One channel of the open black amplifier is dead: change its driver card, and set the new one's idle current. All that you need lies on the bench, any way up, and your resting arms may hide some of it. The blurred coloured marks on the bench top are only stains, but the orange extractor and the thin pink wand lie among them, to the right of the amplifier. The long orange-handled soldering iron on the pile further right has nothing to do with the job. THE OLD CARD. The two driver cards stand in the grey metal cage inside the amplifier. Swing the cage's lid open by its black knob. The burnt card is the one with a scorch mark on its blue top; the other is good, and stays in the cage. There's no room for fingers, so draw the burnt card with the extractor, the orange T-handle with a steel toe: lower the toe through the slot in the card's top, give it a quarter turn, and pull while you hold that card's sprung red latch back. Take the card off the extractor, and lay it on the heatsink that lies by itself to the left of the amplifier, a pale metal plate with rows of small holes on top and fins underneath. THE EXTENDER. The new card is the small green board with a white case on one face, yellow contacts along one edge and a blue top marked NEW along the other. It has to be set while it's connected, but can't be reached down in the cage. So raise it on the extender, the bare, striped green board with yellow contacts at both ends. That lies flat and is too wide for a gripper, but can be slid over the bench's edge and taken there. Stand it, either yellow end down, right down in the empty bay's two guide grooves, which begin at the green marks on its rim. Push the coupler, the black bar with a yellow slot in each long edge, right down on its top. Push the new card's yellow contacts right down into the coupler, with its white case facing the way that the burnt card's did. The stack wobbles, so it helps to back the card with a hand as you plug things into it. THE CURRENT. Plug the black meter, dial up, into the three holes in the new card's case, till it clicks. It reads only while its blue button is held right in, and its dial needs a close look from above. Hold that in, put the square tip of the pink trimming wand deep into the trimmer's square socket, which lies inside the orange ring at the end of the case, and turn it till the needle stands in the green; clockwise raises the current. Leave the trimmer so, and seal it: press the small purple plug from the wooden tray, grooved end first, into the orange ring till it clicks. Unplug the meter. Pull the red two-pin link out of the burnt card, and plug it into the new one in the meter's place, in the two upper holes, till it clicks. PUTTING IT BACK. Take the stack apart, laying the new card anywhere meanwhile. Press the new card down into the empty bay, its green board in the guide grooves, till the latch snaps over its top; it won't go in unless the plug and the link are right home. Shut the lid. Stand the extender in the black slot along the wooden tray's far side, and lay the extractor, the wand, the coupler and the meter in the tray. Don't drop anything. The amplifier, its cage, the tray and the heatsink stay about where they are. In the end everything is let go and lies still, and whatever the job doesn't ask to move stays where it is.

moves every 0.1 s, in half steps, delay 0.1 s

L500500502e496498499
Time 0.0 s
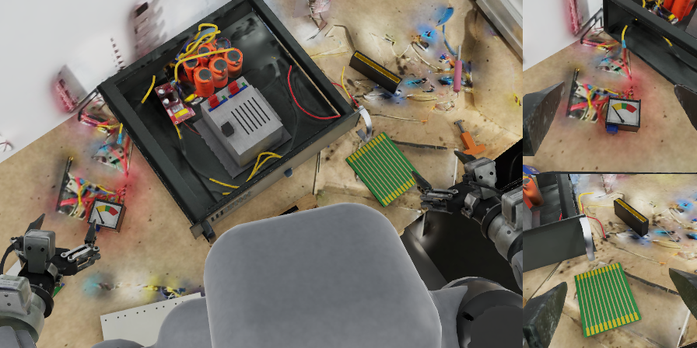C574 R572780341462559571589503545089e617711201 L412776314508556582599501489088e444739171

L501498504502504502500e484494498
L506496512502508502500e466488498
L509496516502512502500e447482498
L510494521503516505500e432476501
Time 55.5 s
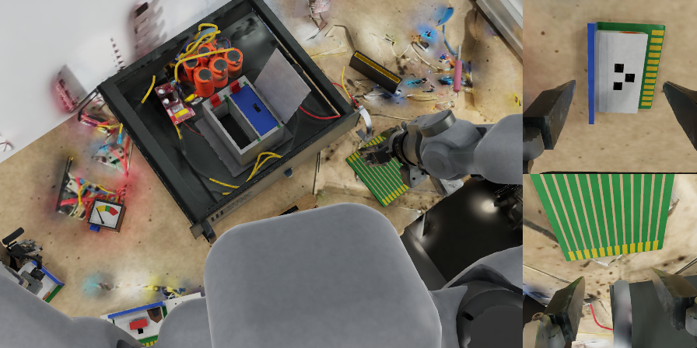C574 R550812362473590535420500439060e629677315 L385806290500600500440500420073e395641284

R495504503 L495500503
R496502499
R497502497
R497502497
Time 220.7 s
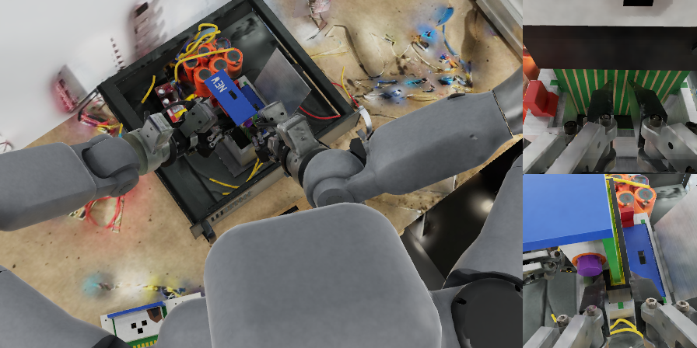C574 R491783360459571556580500559020e600688340 L484794367568554550559500420013e382689290

R496474501 L503496503
R496474501 L504496501
R496480501 L504496501
R496482501 L503496503
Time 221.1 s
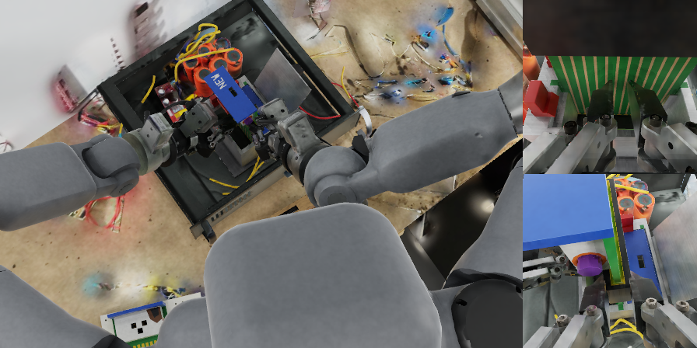C574 R491780360458571556580500560020e601686340 L484794367568554550559500420013e382689290

R498482502 L503496503
R498480502 L504496501
R497482503 L504496501
R502486509 L502496500e505492507
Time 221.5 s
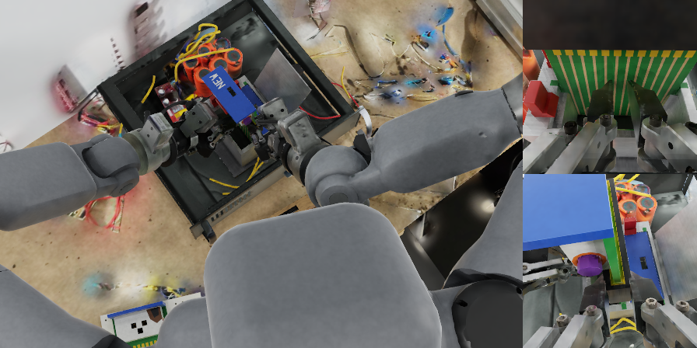C574 R491778359458571556580500560020e601685339 L485794367568554550559500420013e383689291

R502490509 L502496502e505492507
R500492508 L502498500
R500494508 L504498501
R500494508 L502498500
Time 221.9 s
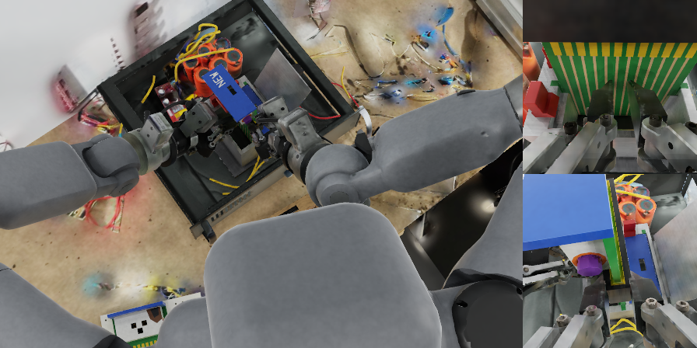C574 R491777359458571556580500560020e602684339 L485794367568554550559500420013e383688291

R500496508 L502498500
R500496508 L502498500
R500496508 L502498500
R501496506 L502498500
R503496507 L502498500
R501496506
R501496506
R501496506
R501496506
R501496506
R501498504
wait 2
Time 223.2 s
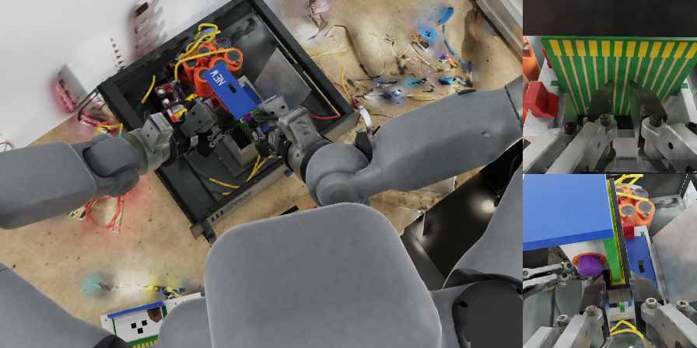C574 R491776360458571556580500560020e602684339 L485794367568554550559500420013e383688291

hold
L484486488500500500540
L466474476500500500540
L453468461500502502540
L453468453501504506522
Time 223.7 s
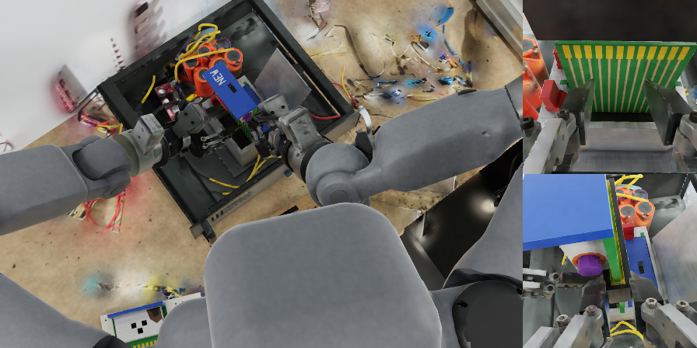C574 R491776360458571556580500560020e602684339 L481790365568553551559501419047e380685286

L459460437507512514511
L466456425512520521500
L470454422511522523500
L474452424511522523500
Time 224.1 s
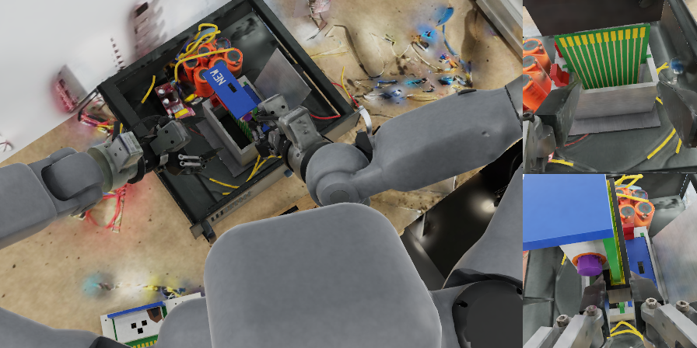C574 R491776360458571556580500560020e602684339 L472782353567557547550513414063e374677271

L479454438511524523500
L486458452509526523500
L489460467507528524500
L489462475505528524500
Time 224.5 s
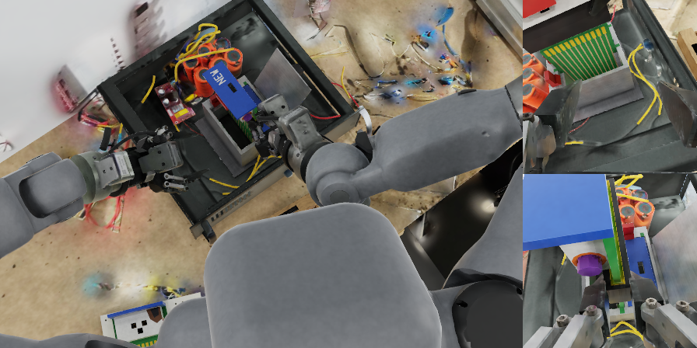C574 R491776360458571556580500560020e602684339 L469773341565565539529527408063e371670258

L491464486505526524500
L494466490505528524500
L497468495503528523500
L497466503503528525500
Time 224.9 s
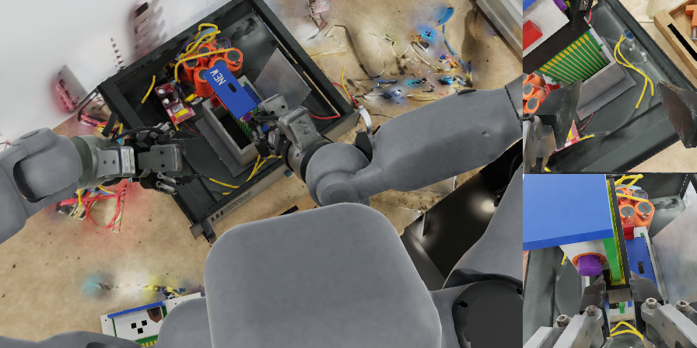C574 R491776360458571556580500560020e602684339 L468766338561574528505532405063e373662257

L495468511503528525500e534440542
L499470514503528525500
L498472518501528525500
L501470521501528523500
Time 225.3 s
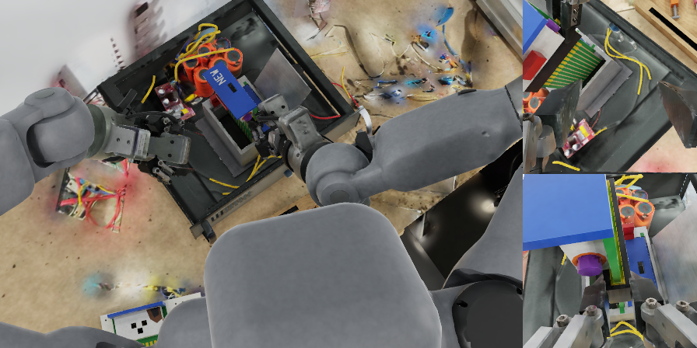C574 R491776360458571556580500560020e602684339 L468760338552584516478531408063e380651266

L503472531501528521500
L507474534499530522500
L509478543499530522500
L512480548500528520500
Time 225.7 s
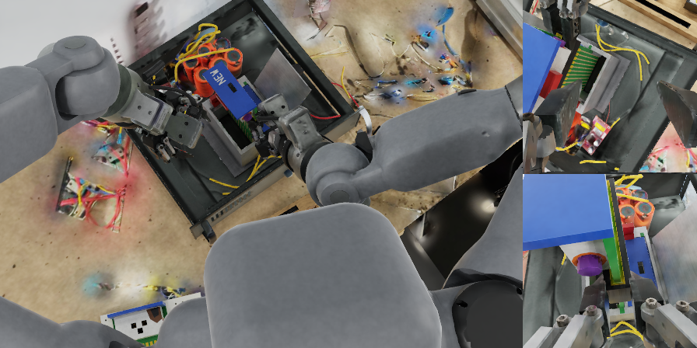C574 R491776360458571556580500560020e602684339 L470754343541591505454525415063e391642277

L516482559498528520500
L518484566498530520500
L522486575498528520500
L519488570498524518500
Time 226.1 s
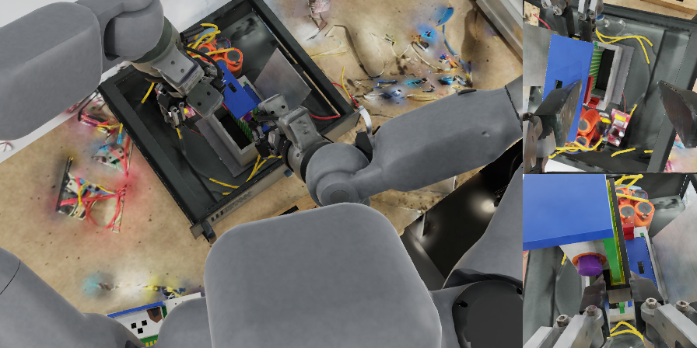C574 R491776360458571556580500560020e602684339 L474751353527596495432515428063e405637292

L515492553500516510500
L510506539498510508500
L508516530498510510500
L510518527498510508500
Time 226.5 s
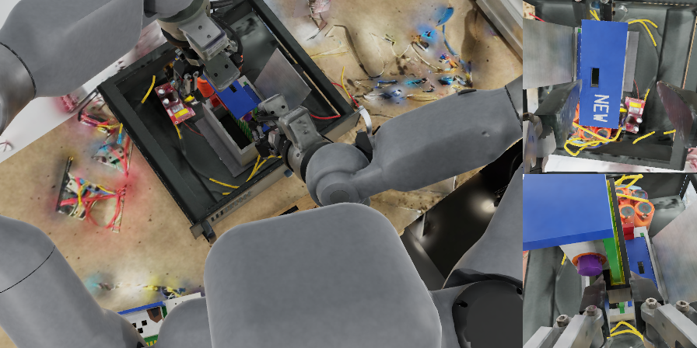C574 R491776360458571556580500560020e602684339 L478751362518598490422508437063e416639302

L504510519499506504500e503528523
L498512508e487528513
L502516502
L500518500
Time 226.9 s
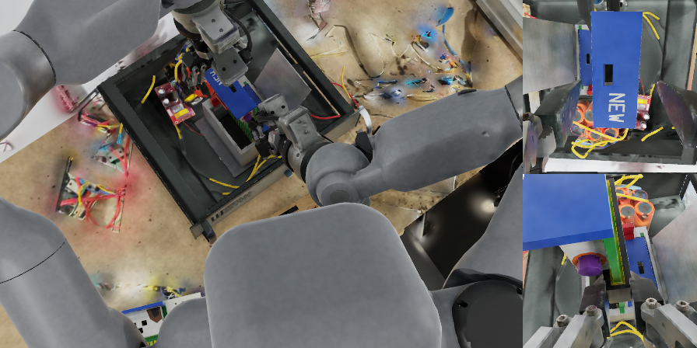C574 R491776360458571556580500560020e602684339 L480753365515598489419506441063e419643307

L498516498
L498514498e487520505
L497516495e484522507
L499516496
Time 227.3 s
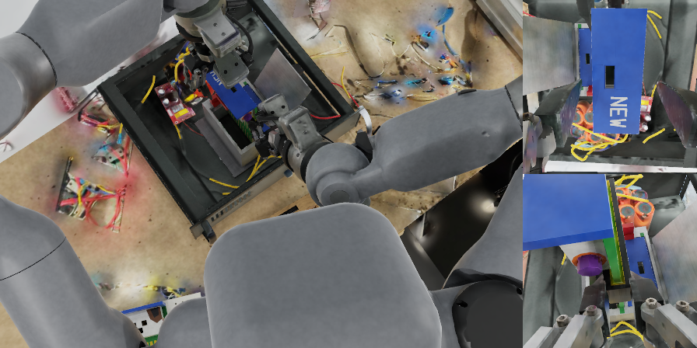C574 R491776360458571556580500560020e602684339 L480756365515598489419506441063e418645308

L498512498
L498506500
L496504499
L496504499
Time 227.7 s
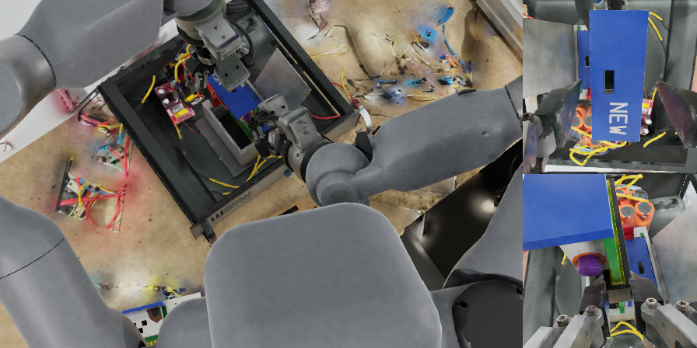C574 R491776360458571556580500560020e602684339 L480757364515598489419506441063e417647308

L496504499
L496502499
L496502499
L496502499
L496502499
L496502499
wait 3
L502500502498500502460
L503500505497502503460
L505500505498502502460
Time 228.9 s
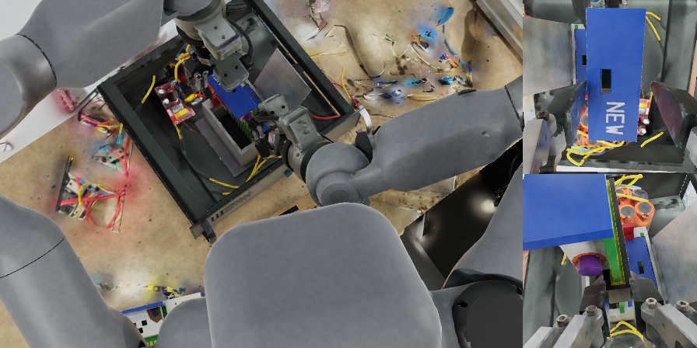C574 R491776360458571556580500560020e602684339 L480757364514598488420505441048e417647308

L500500502500500502460
L500500500500500502460
L500500500500500502460
hold
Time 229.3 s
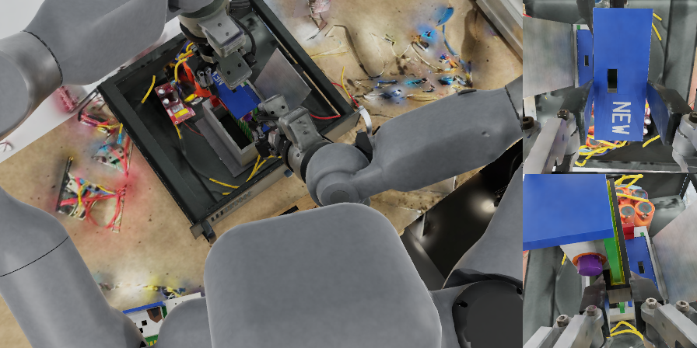C574 R491776360458571556580500560020e602684339 L481757365514598488420504441041e419647309

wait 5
L498492500
L498484500
L500478500
R502504500 L500474500
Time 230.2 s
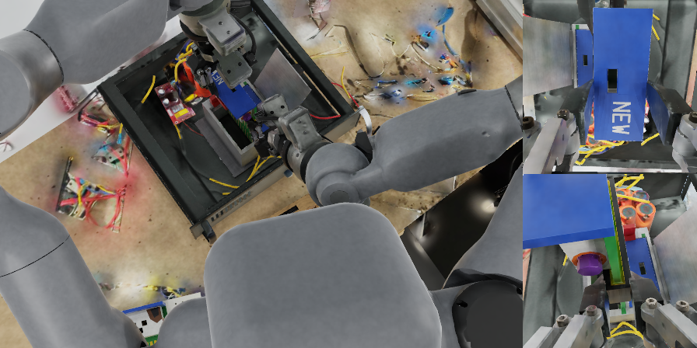C574 R490776360457571556580501560020e602684339 L480756365513598488420503441041e419646309

R502504500 L496464499
R504504501 L494456499
R504504501 L468474487
R500504498 L452498477500500500490
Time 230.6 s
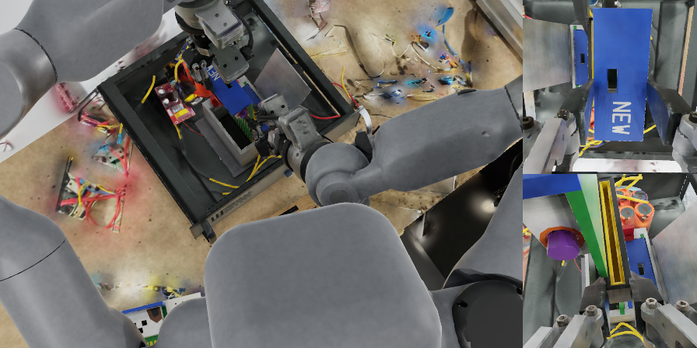C574 R491776360458571557580500560020e602684339 L478750364512598487419502441041e417644307

R499502496 L438512466
R499502496 L466508476
R516502485500488502490 L466508478500500500490
R530502474498478502490 L457510474
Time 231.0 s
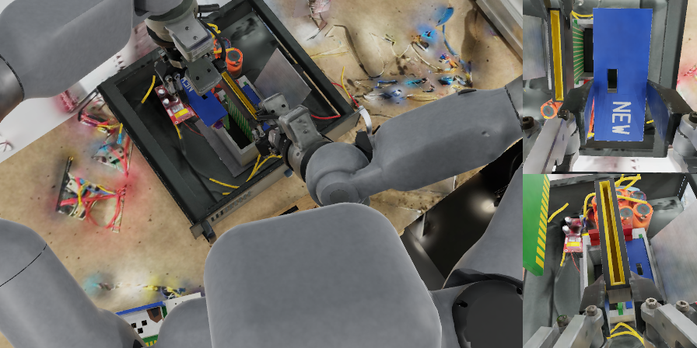C574 R491776360456570556579500561020e604684338 L468752359511598486420501441041e410643301

R550506468498476498490 L438514468498500502490
R531502480500486498490 L466508480e490484479
R526508473498480500490 L494502492e508482492
R519506461498466502490 L506496501
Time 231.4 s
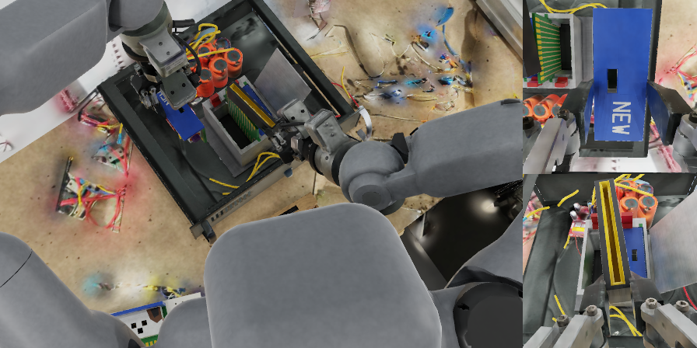C574 R497776356449570549569500572020e616681328 L459754354510598485420499441041e406642297

R533510460498466500490 L504498501
R529508461498464498490 L506498501
R527510461498464498490 L506496501
R526508467500466500490 L506496501
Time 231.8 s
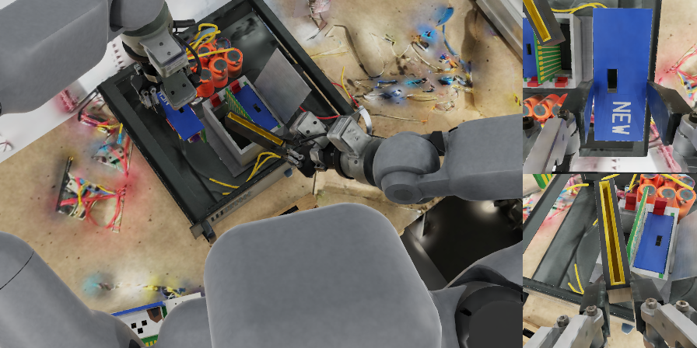C574 R501777347437570533547500588020e627679316 L459754354509598485419499441041e407641297

R526510465498464500490 L506498501
R527510463498464500490 L506498501e509488498
R524510464500464500490 L506498501e509488498
R523510460498464500490 L506496501
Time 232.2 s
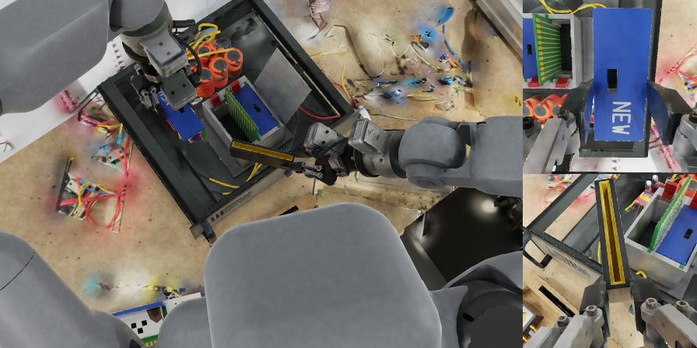C574 R505779339430570515521500598020e633678308 L459754354509598485419499441041e408641297

R523514454498464500490 L506498501
R520516449500464500490 L506498501
R518522436498466500490 L506498501
R516524430498468500490 L506498501
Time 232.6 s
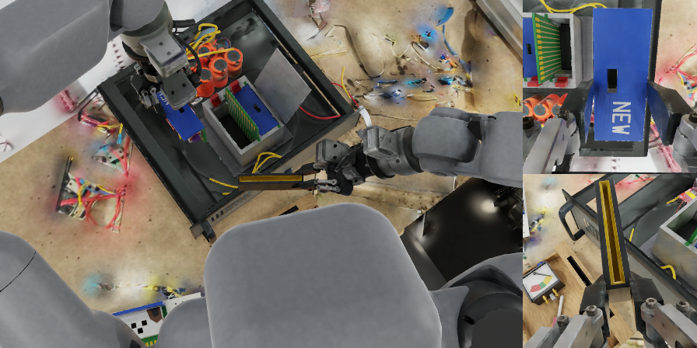C574 R509781330429570496494500600020e635678306 L459754354509598485420499441041e408640297

R511520443498476500490 L506498501
R509528443497478497490 L504498501
R510536435498474498490 L504498501
R511540425496472499490e486510526
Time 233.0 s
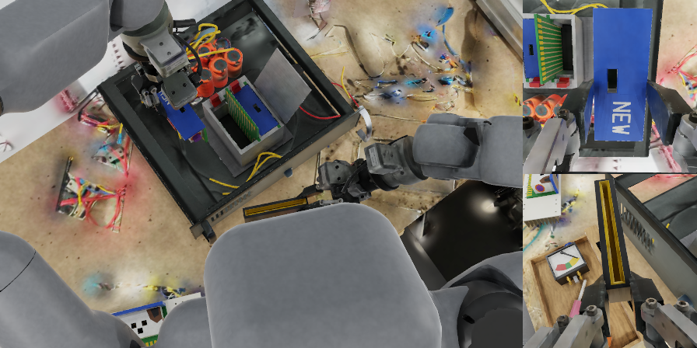C574 R511785319431571484476499597020e633678308 L459754354510598485419499441041e408640297

R512548427496476499490e481514531
R509552434496478499490
R510552437496478499490
R509538453497484497490
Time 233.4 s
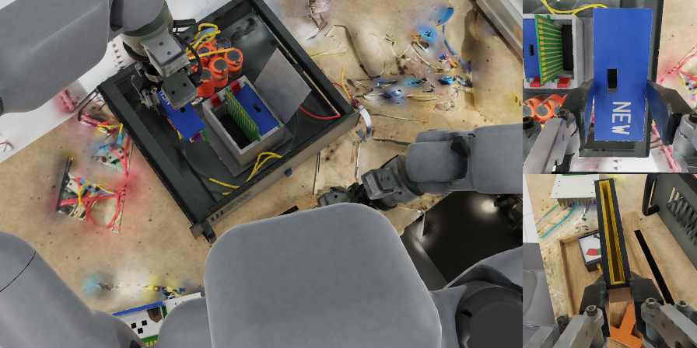C574 R513794307434570473460499592020e629680314 L459754354510598485419499441041e408640297

R507532461497488497490
R504530464498488500490
R506528464498490500490
R507524469498492500490
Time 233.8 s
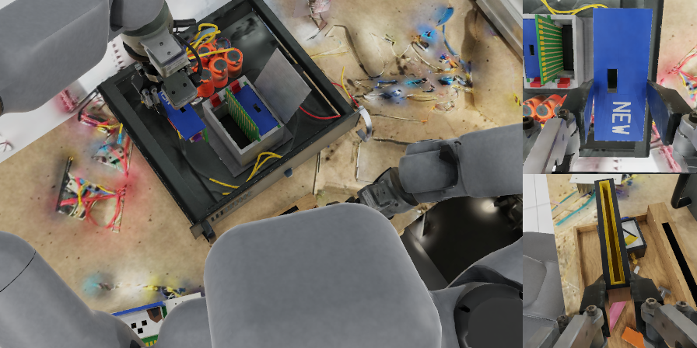C574 R514800301437571467453499588020e625681320 L459754354510598485419500441041e408640297

R504518472496492499490
R503516476496492499490
R502512480498494500490
R502510482
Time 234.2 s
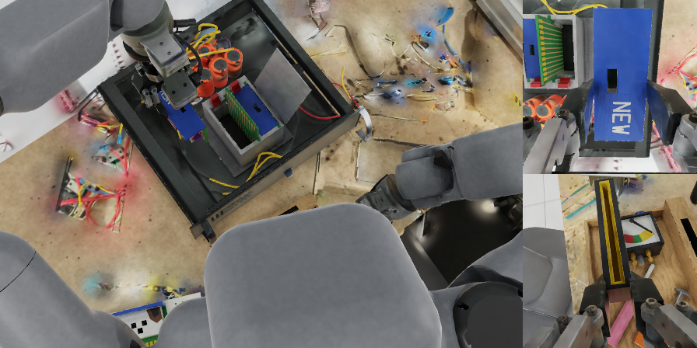C574 R514804298439571464449500586020e622683323 L460754354510598486419500441041e408640297

R502510482498496500490
R504510482498494500490
R503510484 Le507492497
R501506486 Le507492497
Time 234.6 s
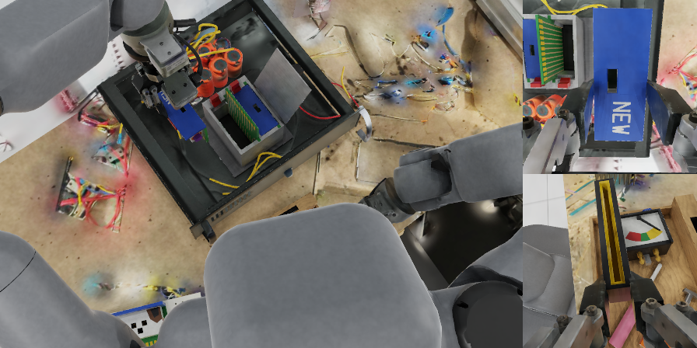C574 R515806296440571463447499585020e621684324 L460754354510598486419500441041e408640297

R501502488 L496500499
R502500490 L494502499
R502500490 L496502499
R502500490 L496502499
R502500490 L496502499
R502500490 L496502499
R500500492 L496502499
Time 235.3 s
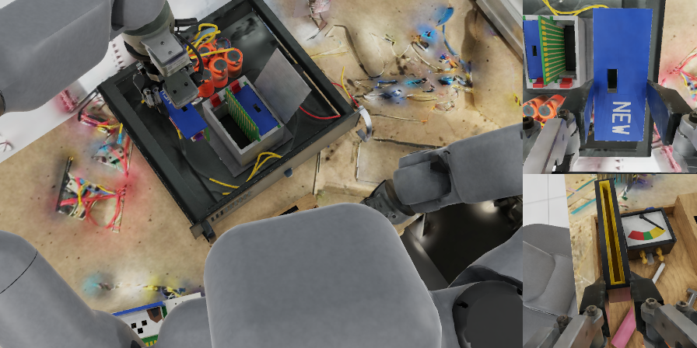C574 R515806295440571463447499585020e621684324 L460753354510598486419500441041e409639297

R499500494 L496502499
hold
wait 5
R500516500
R500528498
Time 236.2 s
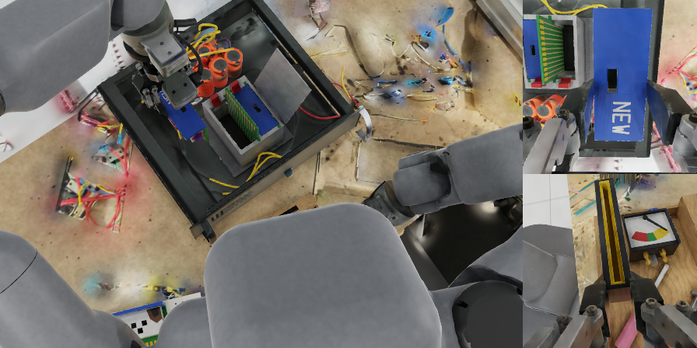C574 R515807294440570462446500584020e621685325 L460754354510598486419500441041e409639297

R502526500
R500522502
R499520504
R499518504
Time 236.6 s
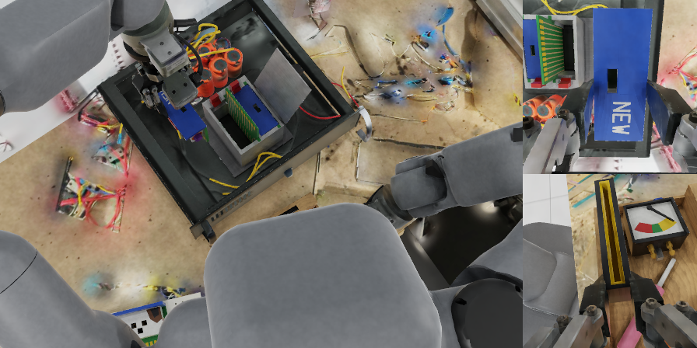C574 R515811294440570461446500584020e618688327 L460754354510598486419500441041e409639297

R500510502
R499510504
R499512504
R499514504
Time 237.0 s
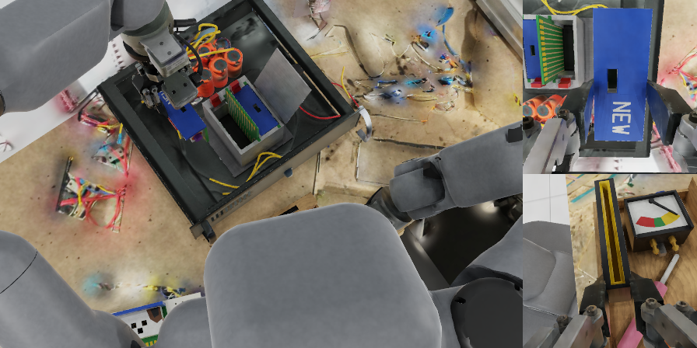C574 R515814294440570461446501584020e617689328 L460754354510598486419500441041e409639297

R499514504e482502515
R499510504e482498515
R503506503
R501502506
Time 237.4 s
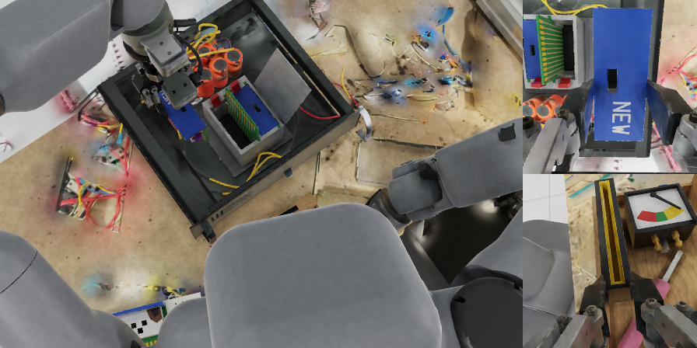C574 R515816293440570461446500584020e615690330 L460754354510598486419500441041e409639297

R501500506
R499500506
R499500506
R499500506
R499500506
R499500506
R499500504
hold
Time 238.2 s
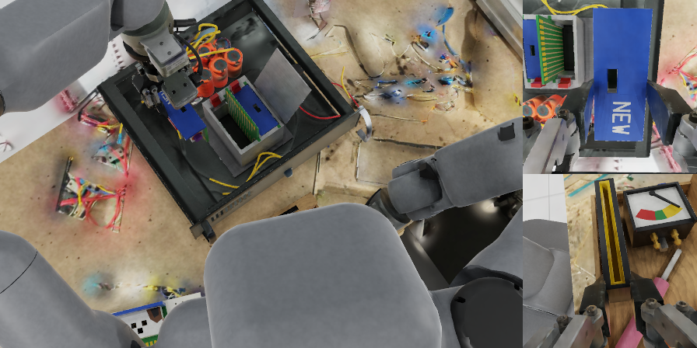C574 R515816294440570462446500584020e614690330 L460754354510598486419500441041e409639297

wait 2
R500500500500500500514
R500500498500500500513
R515482507500500500512
R531464517500500500505
